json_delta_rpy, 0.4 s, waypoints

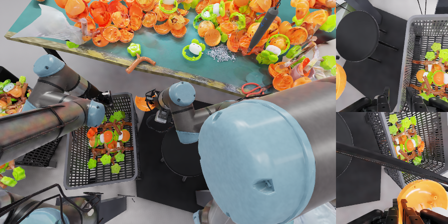R 442 -1 744, 33 30 -89, 24 89 39, 8. L 435 210 759, -3 -32 -95, -18 93 -31, 31. Camera 82 -12 1490, 39 -6 -92, -8 -100 3

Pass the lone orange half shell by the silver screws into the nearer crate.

{"right": {"position": {"x": -15.4, "y": 42.5, "z": -33.9}, "rotation": {"roll": 0.2, "pitch": -0.6, "yaw": 9.2}, "grip": 0.00}, "left": {"position": {"x": -5.5, "y": -54.2, "z": 12.0}, "rotation": {"roll": -2.6, "pitch": 2.3, "yaw": 7.4}, "grip": 0.37}}
